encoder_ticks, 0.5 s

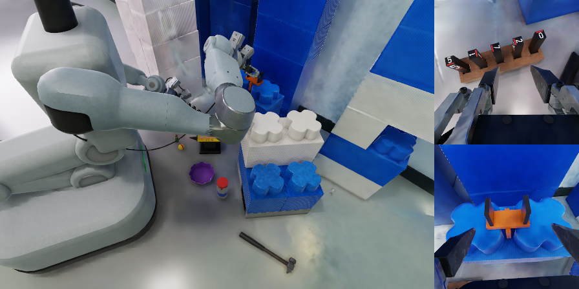R joints 13 75 -57 90 109 -24 57, 620 138 435, 68 31 -67, 41 -91 0, 101. L joints 86 -44 -7 -116 -67 22 -49, 345 284 158, 56 11 -82, 18 -98 0, 43. Camera 160 -642 1022, 21 58 -79, 94 -35 0
2199,2904,1396,3071,3291,1772,2700,101,3030,1542,1963,725,1284,2303,1493,43

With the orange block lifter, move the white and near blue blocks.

2222,2923,1369,3049,3307,1791,2691,101,3021,1556,1978,725,1272,2290,1487,43
